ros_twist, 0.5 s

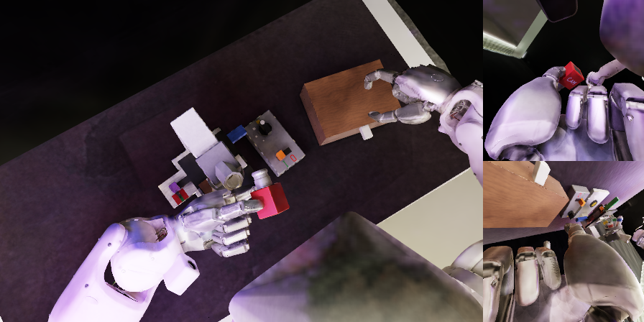R 342 -358 176, 30 44 -85, -88 48 -7, 50, tips -61 -64 200, -56 -121 199, -28 -76 100, -9 -79 93, 10 -87 83. L 272 -20 383, -46 -68 58, -5 -62 -78, 34, tips -51 75 197, -50 119 198, -23 75 103, -3 77 97, 16 85 87. Camera 247 38 952, 17 -11 -98, -54 -84 0

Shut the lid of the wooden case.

right_twist: {linear: {x: 0.000, y: 0.000, z: 0.000}, angular: {x: 0.00, y: 0.00, z: 0.00}}
right_gripper: {position: 0.052}
right_thumb: {thumb_x: 0.000, thumb_y: 0.000, thumb_z: 0.000}
right_index: {index_x: 0.000, index_y: 0.000, index_z: 0.000}
right_middle: {middle_x: 0.000, middle_y: 0.000, middle_z: 0.000}
right_ring: {ring_x: 0.000, ring_y: 0.000, ring_z: 0.000}
right_little: {little_x: 0.000, little_y: 0.000, little_z: 0.000}
left_twist: {linear: {x: 0.043, y: 0.028, z: -0.071}, angular: {x: 0.12, y: 1.26, z: 0.40}}
left_gripper: {position: 0.020}
left_thumb: {thumb_x: 0.000, thumb_y: 0.000, thumb_z: 0.000}
left_index: {index_x: 0.000, index_y: 0.000, index_z: 0.000}
left_middle: {middle_x: 0.000, middle_y: 0.000, middle_z: 0.000}
left_ring: {ring_x: 0.000, ring_y: 0.000, ring_z: 0.000}
left_little: {little_x: 0.000, little_y: 0.000, little_z: 0.000}
